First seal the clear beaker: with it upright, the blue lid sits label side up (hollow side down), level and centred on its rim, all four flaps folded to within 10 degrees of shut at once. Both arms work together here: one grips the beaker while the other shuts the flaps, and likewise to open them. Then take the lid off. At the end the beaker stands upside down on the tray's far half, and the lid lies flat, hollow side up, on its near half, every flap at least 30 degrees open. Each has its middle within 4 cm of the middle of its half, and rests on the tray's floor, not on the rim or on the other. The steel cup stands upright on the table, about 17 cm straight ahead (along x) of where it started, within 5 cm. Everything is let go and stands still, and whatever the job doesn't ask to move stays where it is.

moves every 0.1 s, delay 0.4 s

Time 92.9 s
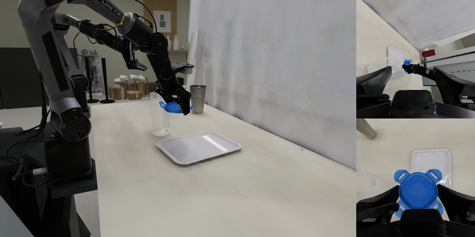C518 R502550428533589533555510417088 L470509466583539460512417445099

R511535487496504500500 L503518497511504492500
R511542485495504501500 L503521496513504491500
R508533488496504501500 L502516496511504493500
R505519493498503500500 L502519497514505491500
R503508497 L502523498517507489500
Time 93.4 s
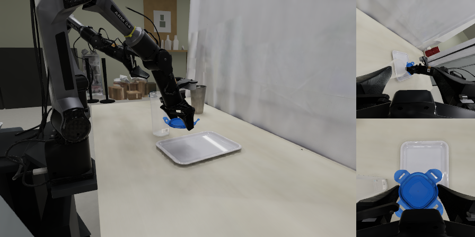C518 R505563424534591523552501415088 L471518466585538463504426433099

R503504499 L501527498521509487500
R502504499 L500527497522511487500
R501504499 L500524498521512487500
R501503499 L500523498520513487500
R500502499 L500521499519515487500
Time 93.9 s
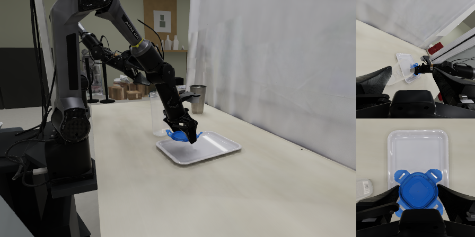C518 R507571420535592517550498413088 L471527466586537465494440420099

L500521499518516488500
L500520499517518489500
L499521499517520490500
L498520502515521491500
L496519503513520493500
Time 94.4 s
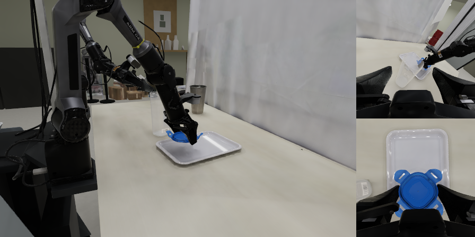C518 R508572420535592517549498413088 L470538467585534461472467410099

L496515502510516495500
L496512502507514497500
L497510502505511498500
L499507503504509498500
L499505502503509498500
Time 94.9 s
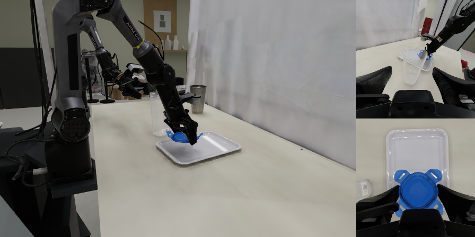C518 R508572420535592517549498413088 L470546470578535449448491415099

L500504502503508498500
L500505502502508498500
L500505501502507498500
L500502500501505499500
L500500498500504499500
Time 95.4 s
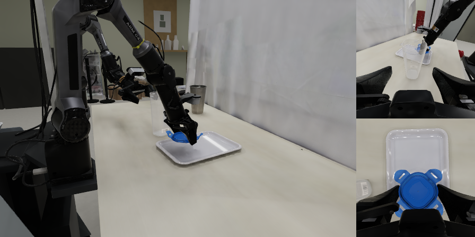C518 R508572420535592517549498413088 L469550472572538442438499422099

L501499498
L501499498
L501499498
L501499497
L501499498
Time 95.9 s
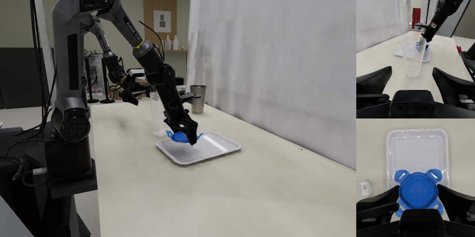C518 R508572420535592517549498413088 L469552473569540440433502425099

hold
hold
hold
hold
R500509500 L509505492
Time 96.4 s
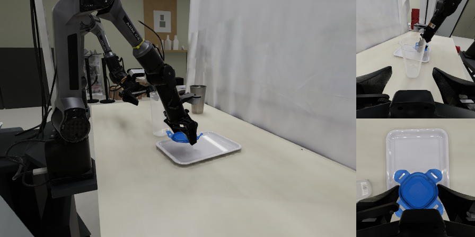C518 R508572420535592517549498413088 L469552473568539438432502426099

R500519500501500501500 L518511484
R500522500 L523512480
R500521500 L524510480
R501516501 L521508482
R501513501 L519508484
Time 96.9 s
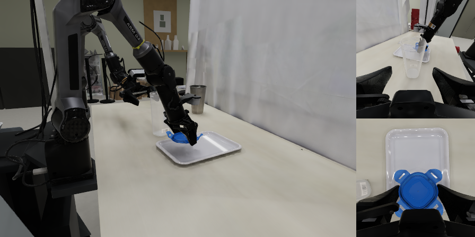C518 R507575420535592517549498413088 L471553471568539437432501427099

R501507501 L518508485
R500503501 L517508485
L511506490
L505505495
L501504499
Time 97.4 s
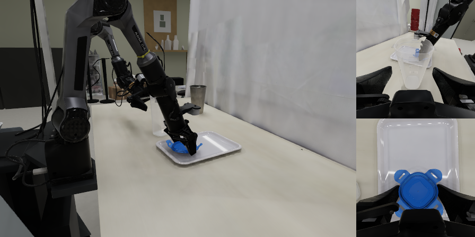C518 R507581420534592518549499413088 L479556464568537437432501427099

L500504500
R500500500500500500514 L500503500501500501494
R500500500500500500512 L500503500501500501494
R500500500500500500508 L500502500501500500488
L500502500501500500488
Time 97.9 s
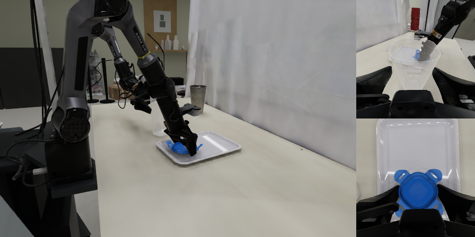C518 R508582420534592518549499413088 L483557461568537437432501427099

L500501499500500500488
L500501500500500500488
L500500500500500500488
L500499500500500500488
L500499500500500500488
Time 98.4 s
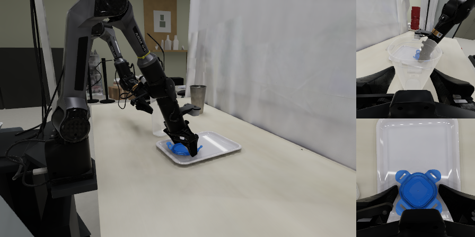C518 R508582420534592518549499413098 L483558461568538438432501427082

L500499500500500500488
L500499500500500500494
L500500500500500500494
R496488498501500500500 L501488501498499501494
R491475495502501500500 L502476502496498501504
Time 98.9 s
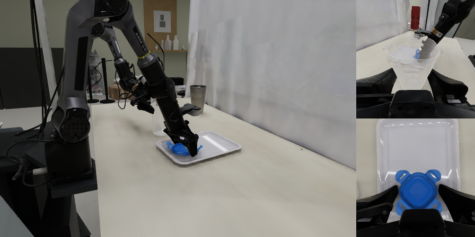C518 R508582420534592518549499413098 L483558461568539438432501427069

R491470495505502498500 L505470504491495503500
R493471495508504496500 L508466505486493503500
R497477498512505494500 L510468507481491503500
R502479501516507492500 L512470509478489504500
R506478504520509490500 L514469510476488504500
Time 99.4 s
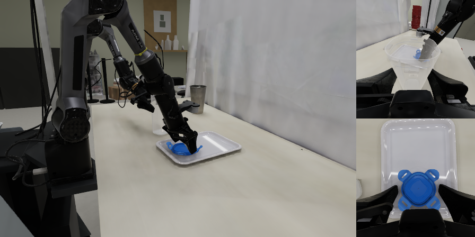C518 R506578420535591520549500413098 L483556461568539438433498425069

R508475505521510489500 L515467510475488503500
R509472505521510488500 L516465510475488503500
R510469504521510487500 L517464510475489502500
R511465501520511487500 L517464510474489502500
R512462500520511487500 L517465509474489502500
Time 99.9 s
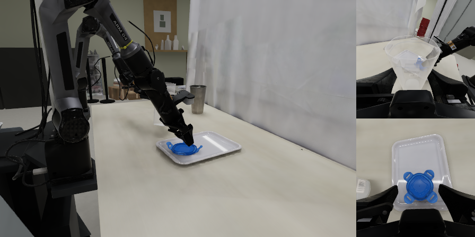C518 R505570419544584532542512410098 L487548464574532440446475420069

R513459498520512488500 L516465509474489502500
R513457496520513488500 L516465508474490502500
R512455495519514488500 L516465506474490501500
R512453494519514488500 L515465503474491501500
R510451494519513488500 L514466501473492501500
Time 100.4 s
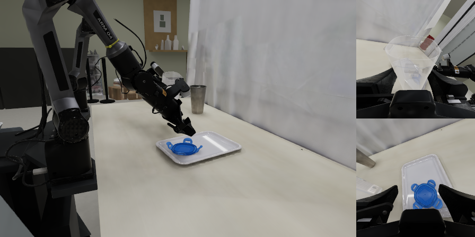C518 R508560421561565545534531411098 L493540467581521446463447424069

R508450495519513489500 L514467500473492501500
R505449496519512490500 L513467499473493501500
R503449496519512491500 L513469498474493501500
R503462498514509494500 L509476498482496499500
R500460501515508495500 L508478497481496500500
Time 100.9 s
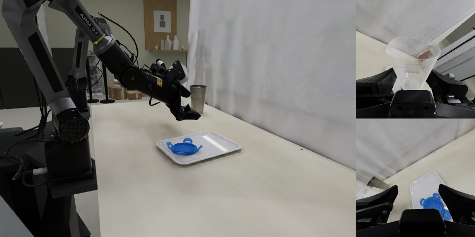C518 R513543419578543546522550416098 L500532470588511454479423440069

R497456503518508496500 L509479496479496501500
R492451506521508498500 L510479493476495502500
R488451506523508501500 L511480491474495503500
R481458509522506505500 L511484489474495503500
R477464510521505509500 L510486487474496504500
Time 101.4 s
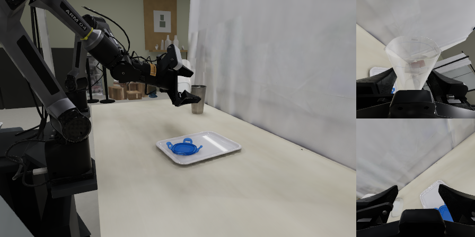C518 R513529419586527542516566426098 L504525469592503461487408463069

R471473511519503512500 L509488485475497504500
R470481511516502514500 L508489485477497504500
R477488508512501511500 L506491488482498503500
R487492503507500507500 L504493486482498503500
R495494501503500502500 L504494485482498503500
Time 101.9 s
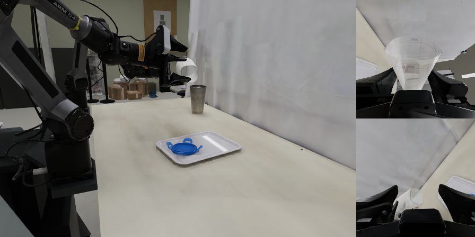C518 R506513425589520541505585448098 L509519465595496468494400496069

R498493501 L503494485484499503500
R499493501 L502495487486499502500
R499493501 L502495489489499501500
R498493502 L501495490491499501500
R498495501 L501495491492500500500
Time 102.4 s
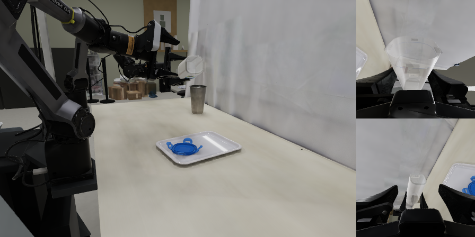C518 R499510427587525542494591459098 L511518459596495473501402521069

R499497500 L501495491492500500500
L501495491492500500500
L501495492493500500500
L501494496495499499500
L501495498497499499500
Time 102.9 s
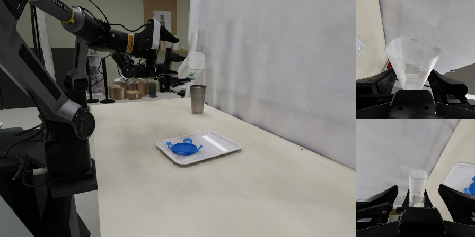C518 R499509427587524543495591459098 L511519454597495475504406534069

L500494500
L500494500
L500494499
L500494499
L500494499
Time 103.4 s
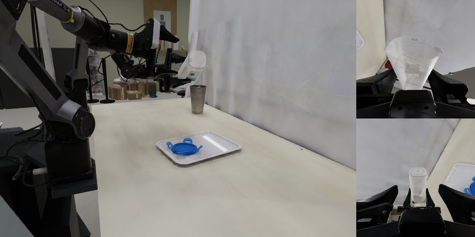C518 R499509427587524543495591459098 L512519452597495476505409540069

L500495500
L500496501
L500497501
L500497501
L500497501
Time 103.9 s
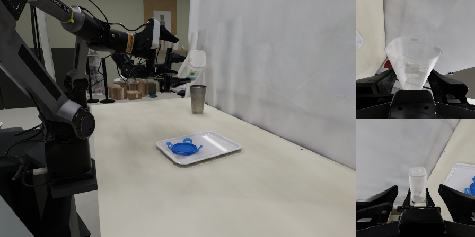C518 R499509427587524543495591459098 L512518452597495476505409541069

L500498500
hold
hold
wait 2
R513503507499500501500
R523505512
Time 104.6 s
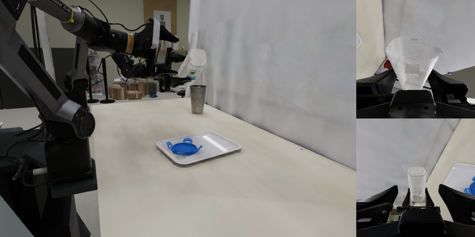C518 R499509427587524543495591459098 L512518452597494477504409541069

R523506514
R520508517499498502500
R519510515498498502500
R518507512
R514506510
R511506509
R510506508
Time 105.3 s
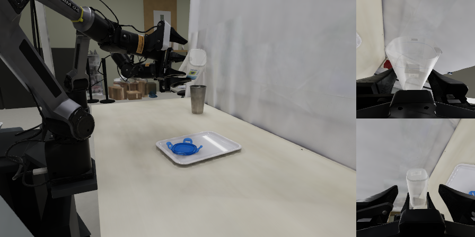C518 R506510431587525542493591459098 L512518452597494477504409541069

R509506507
R509506507
R509506507
R509506507
R506505505
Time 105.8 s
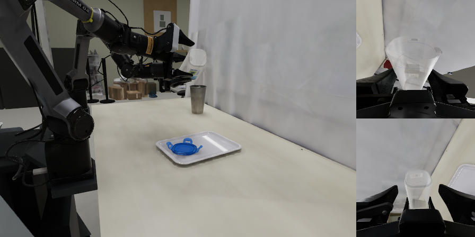C518 R511511434587526542493591459098 L512518452597494477504409541069

R504504504
R502504503
R502504502499499501494
R501504502499499501494
R501504502499499500488
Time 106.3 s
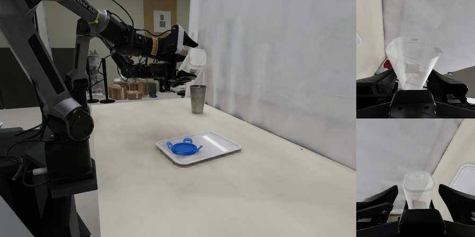C518 R514512435587526542493591459098 L512518452597494477504409541069

R501503502499499500488
R501503501499500500488
R500502500500500500488
R500501500500500500488
R500500500500500500488
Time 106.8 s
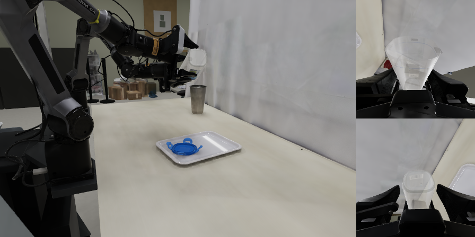C518 R514512436586526543493591458086 L512518452597494477504409541069

R500501499500500500488
R500501499500500500488
R500501499500500500488
R500501500500500500494
R500501500500500500494
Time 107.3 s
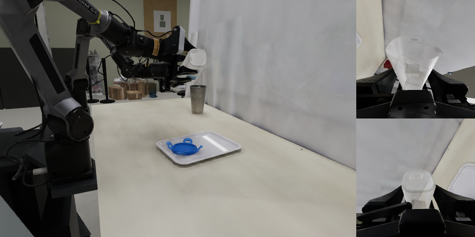C518 R515513436586526543493591458065 L512518452597494477504409541069

R500501499500500500494
R500501499500500500504
hold
hold
L500500500500501500514
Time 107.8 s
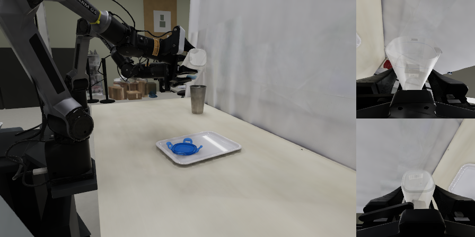C518 R515513436586526543494591458063 L512518452597494477504409541069

L500500500500501500511
L500500500500500500506
R500498501
R500498501
R500498501
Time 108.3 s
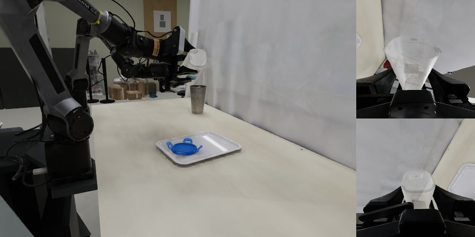C518 R515513436586526543493591458063 L512518452597494477504409541077

R500498501 L500501501500500500519
R500498501 L500501501500500500519
R500498501 L500500501500500500511
R500498501
R500498501
R500498500
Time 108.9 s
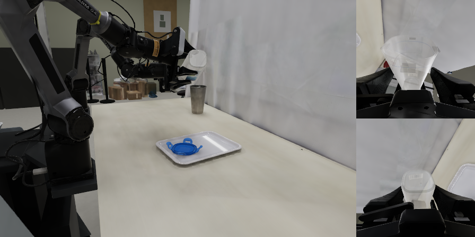C518 R515514436586527543493590458063 L512517452597493476504409541093

L485500499
L470499497
L470499498
L466498499
L463498503500498501500
R503506501493499497500 L462499513500497501500
R505512502486498494500 L465500523500495500500
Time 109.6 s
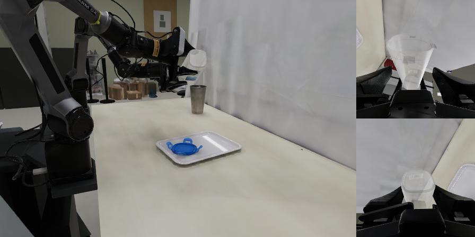C518 R515514436586527543493590458063 L507517451597493476504409541099

R508517503481496492500 L479501520500496500500
R509519502479496490500 L489501511
R510521500478496490500 L496501503
R510522498478496490500 L498502500
R511522497478495490500 L498502500
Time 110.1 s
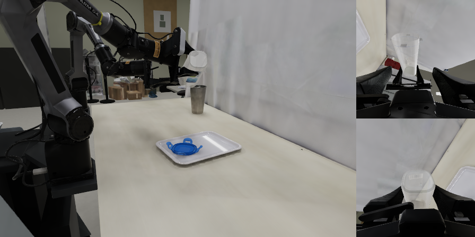C518 R515515437586527543497587451063 L493516455597493478503409542099

R511521496478495491500 L498502500
R511521496478495491500 L498502500
R511521496478494491500
R511521495478494491500
R511520495478493491500
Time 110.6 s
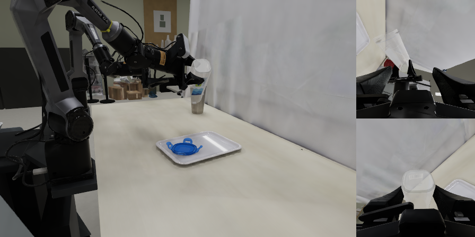C518 R519523438586527543513569429063 L491515457598493480502409542099

R510520495478493492500
R510520495478493492500
R510521495478492493500
R509522494478492494500
R508521494479492495500
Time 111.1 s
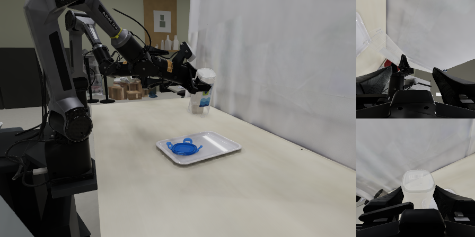C518 R524530437585529543528544415063 L491516457598493480502409541099

R507520495482492496500
R505516496486494497500
R504514497491496498500
R502512497494498499500
R502511497496499500500
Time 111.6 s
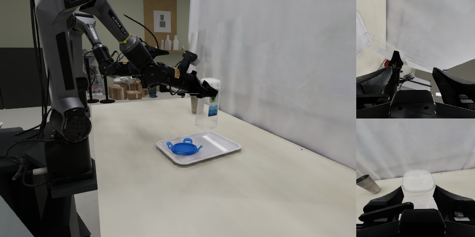C518 R528536435583533544542515410063 L491516457598493480502409541099

R502510496497499499500
R502511496497499499500
R502509496
R501507495
R501504495
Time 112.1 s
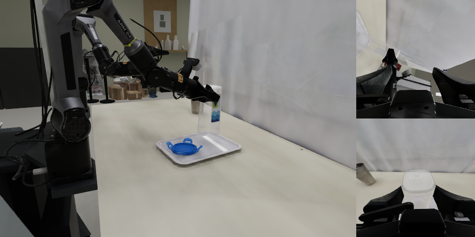C518 R530541435581537545547504412063 L491516457598493480502409541099

R501503495
R500502495
R500502495
R500501496
R500501498
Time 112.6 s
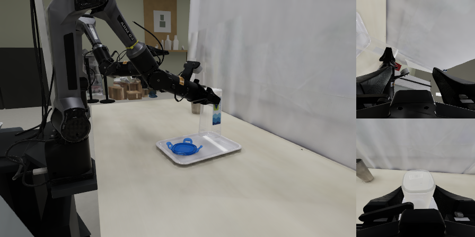C518 R530543435581537546549500413063 L491516457598493480502409541099

hold
hold
hold
R500508500
R500515500
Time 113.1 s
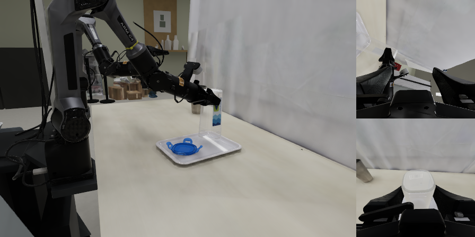C518 R530544434581537545548501412063 L491516457598493480502409541099

R500517500
R500514500
R501509501
R501506501
R501506501
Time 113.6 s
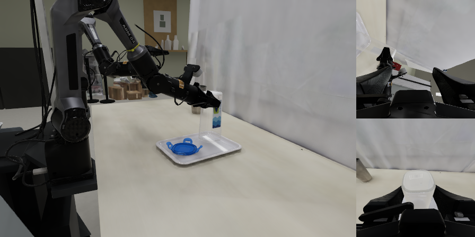C518 R530547433581537545548501412063 L491516457598493480502409541099

R500506500
R500504500
R500503500
R500503500
R500503500
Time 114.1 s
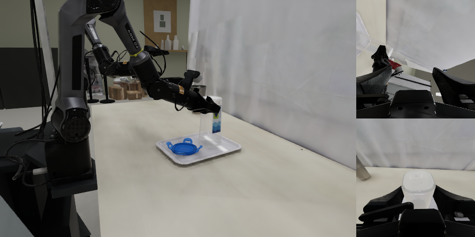C518 R530550434582537545548501412063 L491516457598493480502409541099

R499502500499500501536
R499503499499500501536
R499502500499500501524
R499502500499500501505
R499502500
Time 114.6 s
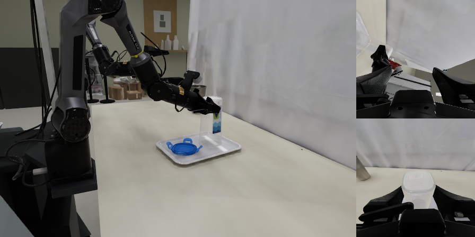C518 R531550434582536545548501412069 L491516457598493480502409541099

R499502500
R499502500
R489498494
R478493488
R471489484
R471486485
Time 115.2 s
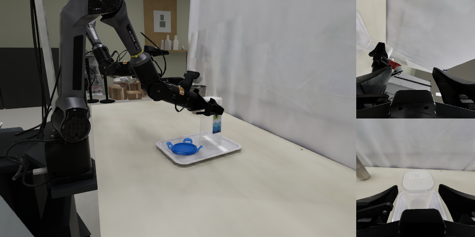C518 R531551434582536545548501412098 L491516457598493480502409541099

R475486488
R479488490
R483490492
R486492493
R488493495
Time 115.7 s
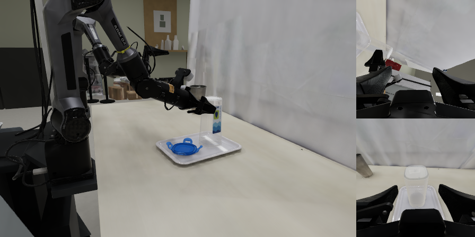C518 R522548428582537544547500412098 L491516457598493480502409541099

R490494496
R491495496
R491495496
R491495497
R492496498
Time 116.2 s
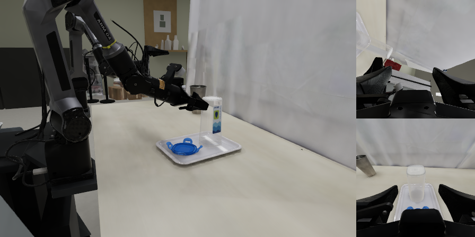C518 R517544425582537544547500412098 L491516457598493480502409541099

R495497499
R497498500
R498498500
R498498501
R498498501
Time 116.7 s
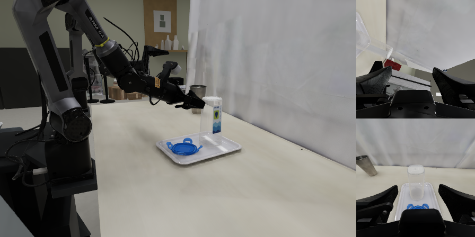C518 R514543423582537544547500412098 L491516457598493480502409541099

R498499500
hold
hold
hold
hold
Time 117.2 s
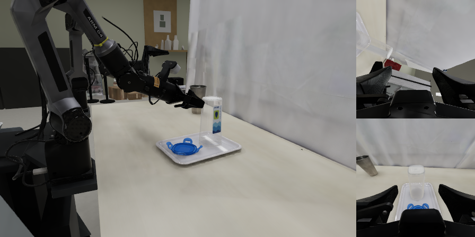C518 R514542423582537544547500412098 L491516457598493480502409541099

hold
hold
hold
hold
hold
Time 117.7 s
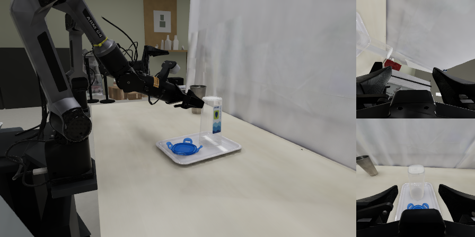C518 R513542423582537544547500412098 L491516457598493480502409541099

hold
hold
hold
hold
hold
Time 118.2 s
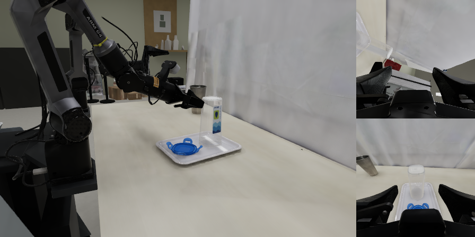C518 R513542423582537544547500412098 L491516457598493480502409541099

done
